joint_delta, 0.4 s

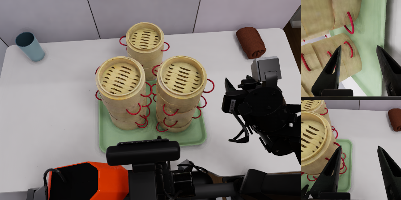R joints 57 76 -99 63 -45 30, 218 -231 336, 90 5 -44, 5 -100 -1, 49. L joints -87 125 -79 32 60 19, 154 -36 55, 85 -10 -52, -50 15 -85, 48. Camera -31 -15 832, 41 -1 -91, -7 -100 -2

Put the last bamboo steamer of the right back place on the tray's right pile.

R497499495506503497501 L482493476528507484503
